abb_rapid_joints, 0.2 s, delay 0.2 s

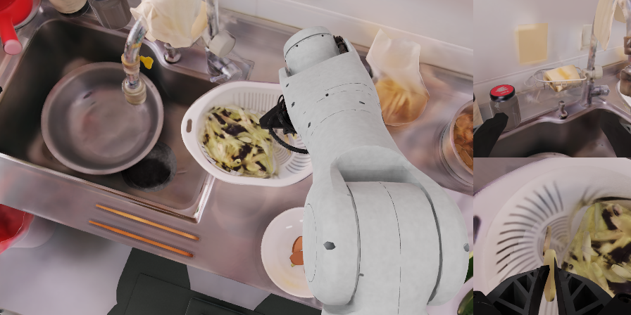R joints -145 104 100 -72 -29 -48 -21, 483 -45 143, 0 0 -100, -58 82 0, 9. L joints 108 -47 -148 -86 -25 23 -81, 365 499 281, 83 -49 -26, -51 -86 -1, 82. Camera 173 -25 937, 27 9 -96, 31 -95 0
T_ROB_R: MoveAbsJ [-145.3,104.5,100.3,-71.8,-28.8,-48.2,-20.9], vmax, fine, tool0;
T_ROB_R: g_MoveTo 9.3;
T_ROB_L: MoveAbsJ [107.9,-46.9,-147.8,-86.2,-24.5,23.2,-81.3], vmax, fine, tool0;
T_ROB_L: g_MoveTo 82.2;

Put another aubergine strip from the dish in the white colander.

T_ROB_R: MoveAbsJ [-146.5,105.2,100.1,-69.9,-27.2,-49.2,-20.3], vmax, fine, tool0;
T_ROB_R: g_MoveTo 7.1;
